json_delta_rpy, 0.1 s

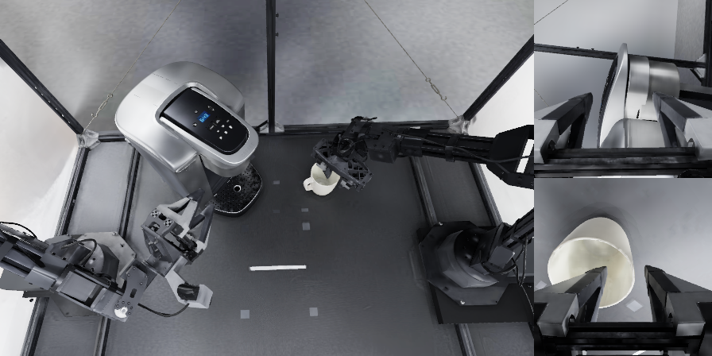R 215 -162 86, 0 1 -100, -69 -72 -1, 35. L 74 138 298, 82 -57 -1, -9 -11 -99, 59. Camera -143 18 841, 44 0 -90, -3 -100 -2

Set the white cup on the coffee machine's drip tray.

{"right": {"position": {"x": 0.1, "y": 0.4, "z": -1.4}, "grip": 0.56}, "left": {"grip": 1.00}}
